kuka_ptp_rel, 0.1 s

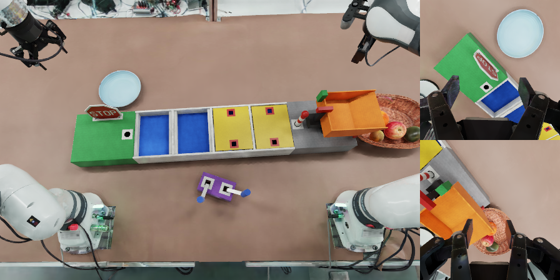R joints 17 -17 -7 -127 -10 110 -42, 466 -474 350, 2 -14 -99, 84 -53 9, 49. L joints -37 -28 28 -127 13 104 -64, 434 512 391, 0 0 -100, 78 -63 0, 75. Camera -80 9 1036, 34 2 -94, -1 -100 -2

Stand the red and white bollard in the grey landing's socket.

R: PTP_REL {A1 -0.43, A2 -0.51, A3 -0.91, A4 0.61, A5 0.84, A6 -1.18, A7 -0.01}
R: GRIP(49.5)
L: GRIP(75.8)
